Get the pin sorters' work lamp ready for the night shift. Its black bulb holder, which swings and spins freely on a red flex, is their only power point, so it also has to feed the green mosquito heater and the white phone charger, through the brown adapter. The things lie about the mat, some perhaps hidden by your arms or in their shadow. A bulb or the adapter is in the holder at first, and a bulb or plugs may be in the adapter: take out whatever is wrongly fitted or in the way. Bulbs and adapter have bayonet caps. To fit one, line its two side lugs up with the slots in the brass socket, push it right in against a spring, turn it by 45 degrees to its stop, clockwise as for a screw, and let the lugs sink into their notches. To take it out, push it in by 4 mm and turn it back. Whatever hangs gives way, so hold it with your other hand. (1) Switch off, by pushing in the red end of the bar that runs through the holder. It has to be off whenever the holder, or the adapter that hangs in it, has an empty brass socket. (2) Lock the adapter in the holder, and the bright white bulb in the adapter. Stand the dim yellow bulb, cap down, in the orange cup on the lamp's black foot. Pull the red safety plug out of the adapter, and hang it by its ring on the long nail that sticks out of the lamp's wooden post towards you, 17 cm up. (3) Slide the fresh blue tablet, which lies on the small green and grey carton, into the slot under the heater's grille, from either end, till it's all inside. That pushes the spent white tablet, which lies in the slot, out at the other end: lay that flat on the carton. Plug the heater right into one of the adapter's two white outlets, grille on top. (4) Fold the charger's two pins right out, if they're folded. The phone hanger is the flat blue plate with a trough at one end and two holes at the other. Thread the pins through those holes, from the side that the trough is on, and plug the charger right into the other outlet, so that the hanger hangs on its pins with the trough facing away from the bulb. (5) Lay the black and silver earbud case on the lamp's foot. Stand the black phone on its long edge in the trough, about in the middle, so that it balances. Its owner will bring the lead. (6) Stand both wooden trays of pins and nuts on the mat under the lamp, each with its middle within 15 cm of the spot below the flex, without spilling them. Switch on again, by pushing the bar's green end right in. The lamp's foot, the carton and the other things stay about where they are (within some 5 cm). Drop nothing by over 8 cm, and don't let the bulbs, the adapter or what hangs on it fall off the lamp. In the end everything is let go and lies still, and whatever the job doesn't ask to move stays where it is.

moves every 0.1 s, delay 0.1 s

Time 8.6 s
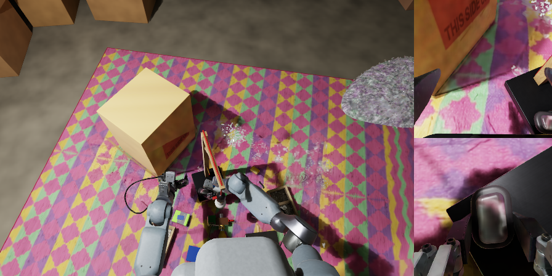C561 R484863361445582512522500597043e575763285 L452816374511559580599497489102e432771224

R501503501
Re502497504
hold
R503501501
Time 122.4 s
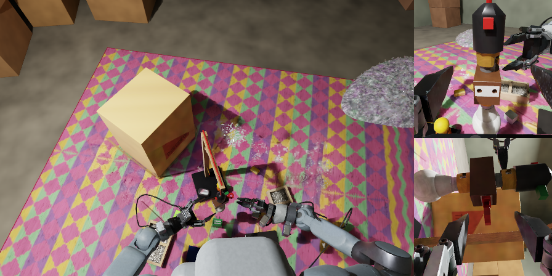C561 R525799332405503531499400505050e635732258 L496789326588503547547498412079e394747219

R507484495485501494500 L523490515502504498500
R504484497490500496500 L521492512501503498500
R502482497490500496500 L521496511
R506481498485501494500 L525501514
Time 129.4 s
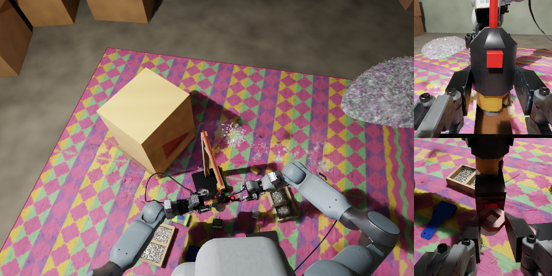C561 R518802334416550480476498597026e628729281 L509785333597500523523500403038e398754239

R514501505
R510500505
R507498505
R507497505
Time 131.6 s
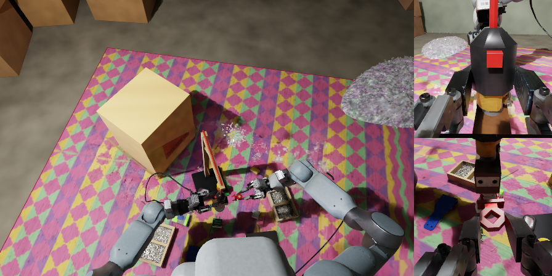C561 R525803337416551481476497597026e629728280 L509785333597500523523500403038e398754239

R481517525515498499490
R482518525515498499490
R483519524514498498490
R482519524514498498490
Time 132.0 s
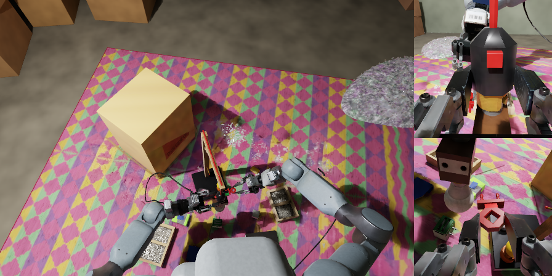C561 R518809347418556490473477594026e624732284 L509785333597500523523500403038e398754239

R482518524515498499490
R483518524515498499490
R491512513524487500490
R497505503534476501490
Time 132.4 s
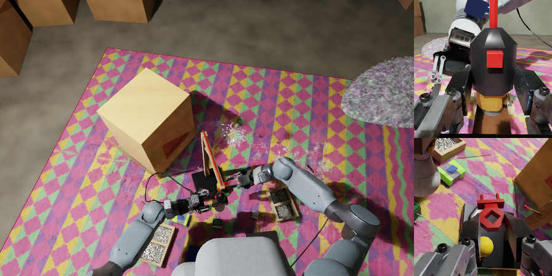C561 R511816357419559499467455583026e618735288 L509785333597500523523500403038e398754239

R501501500537473501490e498505497
R499500499537473501490e504478516
R487504503526483499490
R481511504519489495490e492486520
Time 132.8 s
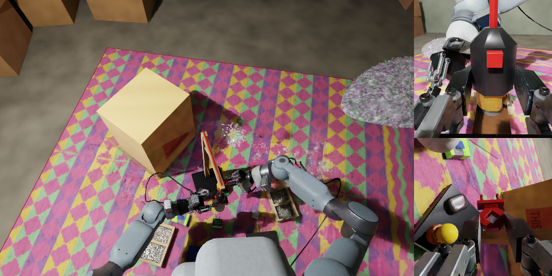C561 R510817359419559501445425536026e617734291 L509785333597500523523500403038e398754239

R470511507515494496490e487496517
R470512506514495495490
R474511507513496495490
R477509505511496496490
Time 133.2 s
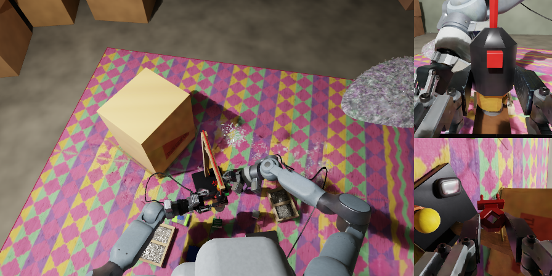C561 R501821363424564509437423514026e613732297 L509785333597500523523500403038e398754239

R481507504509497497490
R489504502505498499490e493496509
R493503503e493494510
R496505507501499499490
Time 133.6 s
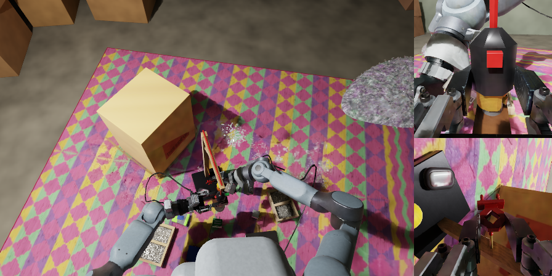C561 R494823365425565513435424504026e609733300 L509785333597500523523500403038e398754239

R496505509
R497504507502500499490
R498504506
R497504505e494495508
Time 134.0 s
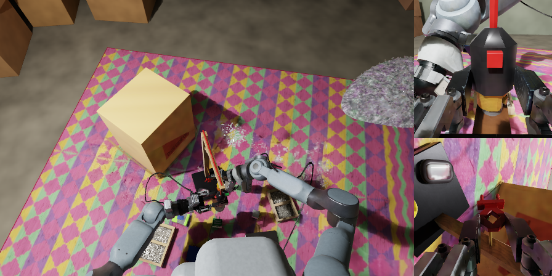C561 R493825368426566514434425502026e606732302 L509785333597500523523500403038e398754239

R496504505501499499490e493494509
R498504505
R499502503
hold
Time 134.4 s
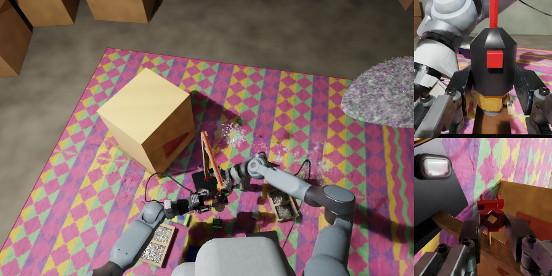C561 R492825370426566514433425501026e604731305 L509785333597500523523500403038e398754239

hold
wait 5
R500501502
R500502504
R501502503
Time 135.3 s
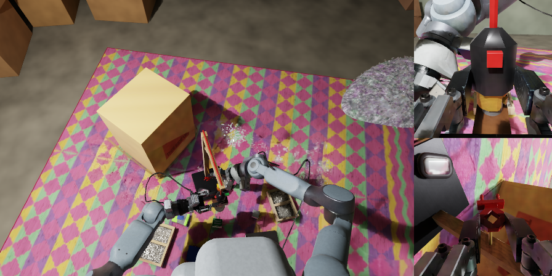C561 R492826370426566514433426501026e603731305 L509785333597500523523500403038e398754239

R501501501
hold
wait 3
R499502504
R498503508
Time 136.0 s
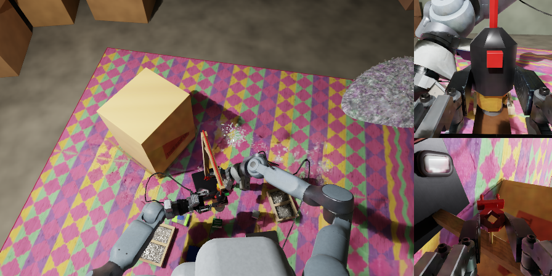C561 R492826371426566514433426501026e603731305 L509785333597500523523500403038e398754239

R497503511
R498502511
R499502508
R499502507
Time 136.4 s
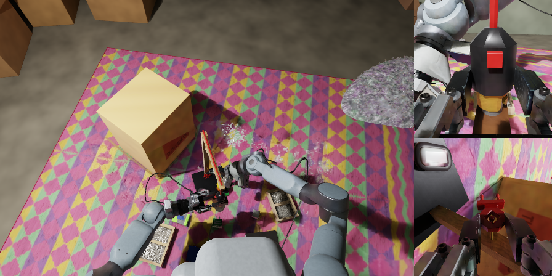C561 R491827374426566514433426501026e599732307 L509785333597500523523500403038e398754239

R498502507e494493508
R498501507e493492509
R499502508
R499502507
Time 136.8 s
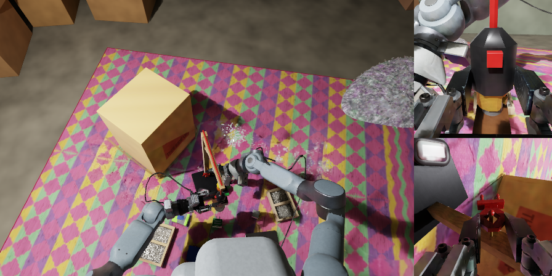C561 R490828377426566514433426501026e597730309 L509785333597500523523500403038e398754239

R499501504
hold
hold
hold
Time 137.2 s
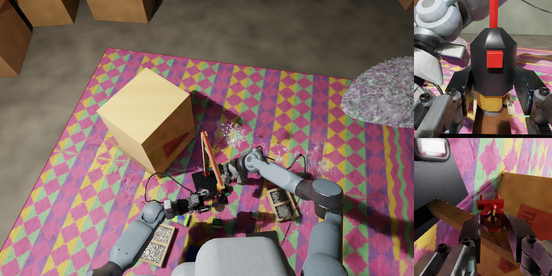C561 R490828378427566514433426501026e596730310 L509785333597500523523500403038e398754239

hold
R500500500501500501540
R500500500501500501540
R501501499500501500535
R501502498499500499516
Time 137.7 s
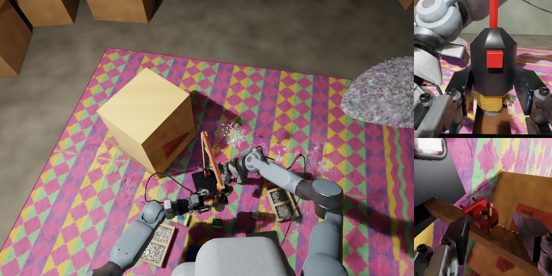C561 R489828379426566515434425500055e596730310 L509785333597500523523500403038e398754239

R500501498
hold
hold
hold
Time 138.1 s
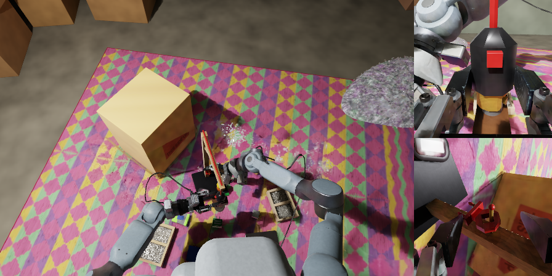C561 R490828378426566514433426500064e596730310 L509785333597500523523500403038e398754239

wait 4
R512491498 L500501500500500500531
R523481496 L500501500500500500531
R524480497 L501502499500501500527
R519491487496504501500 L504504494500502500510
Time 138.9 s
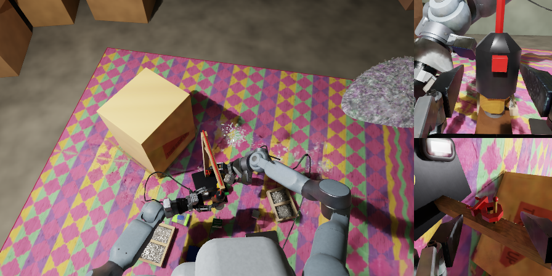C561 R496825378427567514433426501064e602728308 L508784335597499525525500403062e398754240

R519503476492506501500 L504504493
R520510476492506500500e519496490 L504504492
R516514476492506500500e514498491 L504504492
R515518474490507500500 L504504492
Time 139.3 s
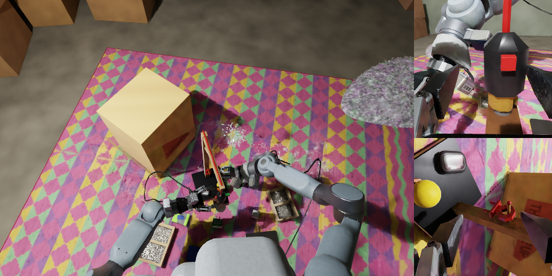C561 R504825371427567514434426514064e610726304 L508784335597499525525500403068e398754240

R516520473490507500500 L504504494
R515522471489508500500 L488503492
R514521471488509501500 L472502490
R511517476490507500500 L469503492
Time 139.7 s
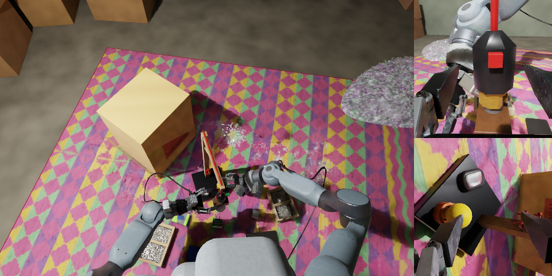C561 R510832361428569512437429532064e614727299 L506785332597499523523500403068e397753239

R509515478491508500500 L471507493499501503472
R506514477489510501500 L469511492499502504472
R506514478490507501500 L472510496500501504480
R504511483492506501500 L477519497499502507495
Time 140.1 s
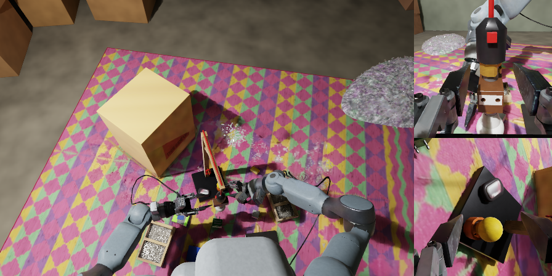C561 R513838353429570511443434549064e617729295 L494787330598502522522500402043e392748237

R503509485492508501500 L479527497499503509500
R504511482491509500500 L477532500499504511500
R501507486494505500500 L486520500500503507500
R499505488494505501500 L485519501500502507500
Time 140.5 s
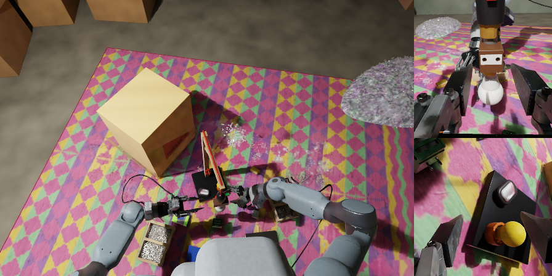C561 R515842347430571511449440562064e618731292 L486797329597513518518502402040e390746239

R500506487492507501500 L482527499499504510500
R501510483491508501500 L477532500499505512500
R500506488494505500500 L485519502499502507500
R499505489494505500500 L485520501499502507500
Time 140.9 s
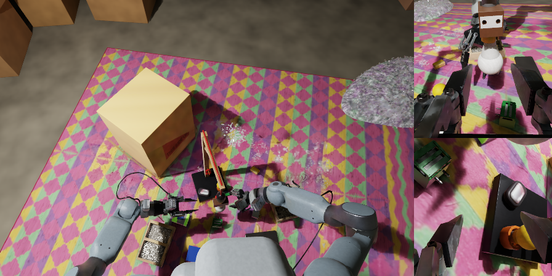C561 R515845343430571510456446572064e619732290 L479806329596525513513503401040e389745243

R498505489493508501500 L482527498499504510500
R499508484491509501500 L477531500499504511500e497494514
R500506487494505501500 L485519500500503507500e497495510
R499504490494505501500 L485520500500503508500
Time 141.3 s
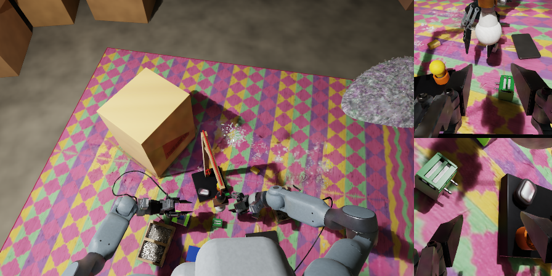C561 R514847339430571510464453581064e619734288 L473816329593537509508504400040e389744246

R498505489492508501500 L482526499499504510500
R498507485491508501500 L478531500499504511500
R499505488494504500500 L487519501499502506500
R499505490495505500500 L487519500499503506500
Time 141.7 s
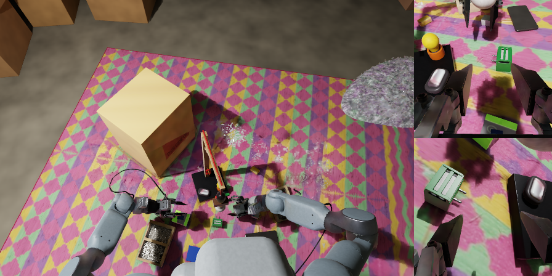C561 R513849335430571509473462588064e620735286 L466826329588548504502504400040e389744250

R498505489493508501500e502507489 L483526499499504509500
R497507484491509501500 L478531500499504511500
R499504489494505501500 L487518500499502507500e499496510
R498503490494505501500 L487518500500503507500e499496511
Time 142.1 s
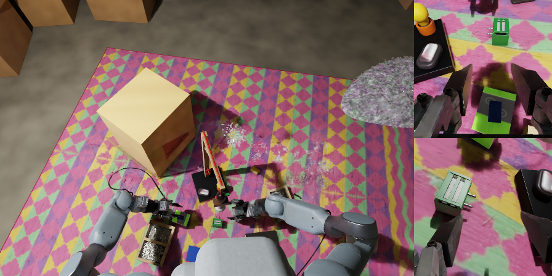C561 R513851331430571509482470594064e620738283 L459835329581558500497503400040e391744254

R499505489492508501500 L481526499500504510500
R498508484491509501500 L477531500499504511500
R499505489494505500500 L488518500499503506500
R499504491495504500500 L489516500499502506500
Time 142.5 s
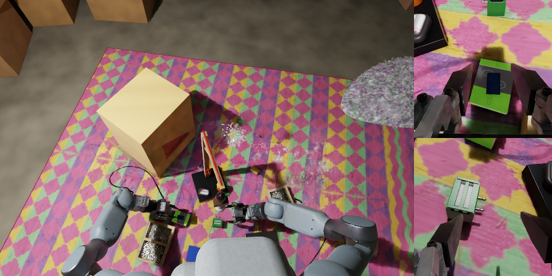C561 R512853327430571509492480598064e620739281 L453845329574567496492502400040e391744258

R498503492494506501500 L486520500499503507500
R498504489494506501500 L486520500499503507500
R498504490495504501500 L488516500500502506500
R499503493496504500500 L490513500500502505500
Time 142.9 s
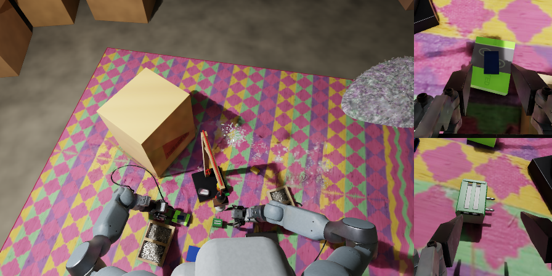C561 R511854325430571509499487599064e620740280 L448852329567574493488501401040e393745261

R500503495497503500500 L493510499499502504500
R498502493497503501500 L497505500
R498503492496504501500 L499502500
R499504491495505500500
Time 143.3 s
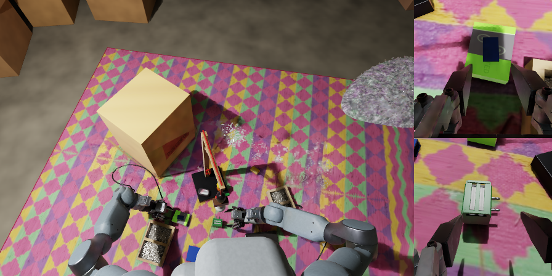C561 R511855323430571509504492600064e620741279 L445855329564576491486500401040e394745263

R498503492495505500500
R497502492495504501500
R498503492496504501500
R499503494497502500500
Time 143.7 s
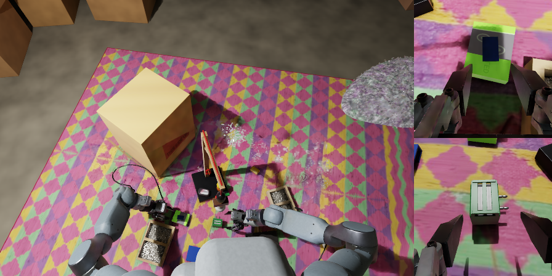C561 R511856320430571508511498599064e620742277 L445855329564577491486500401040e394745263

R500502496
hold
hold
hold
